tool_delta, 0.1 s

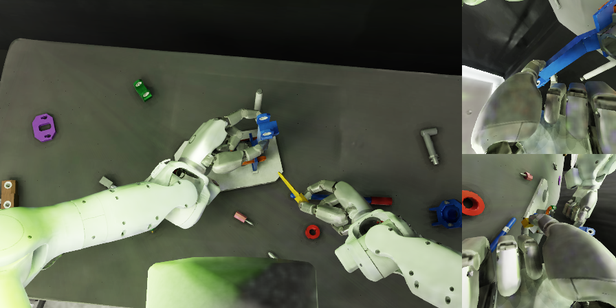R 150 984 191, -81 58 10, -53 -64 -57, 10, tips -46 -82 194, -45 -100 194, -29 -73 101, -9 -77 96, 10 -85 87. L 63 886 306, 95 25 18, -19 0 98, 25, tips -44 80 195, -44 113 194, -23 80 98, -2 81 92, 15 86 84. Camera 1053, 0 96 28, 100 0 0

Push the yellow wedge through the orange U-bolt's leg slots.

R501521516485485525490m500500500 L500500500500500500475i500500500m500500500
